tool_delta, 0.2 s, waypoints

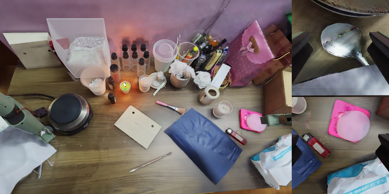R 443 483 153, -1 97 26, 100 0 7, 75. L -332 600 137, -3 100 -3, 76 0 -65, 61. Camera 626, 5 91 42, 100 -5 0

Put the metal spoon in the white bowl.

R502501499500500500500 L500499508500501499502
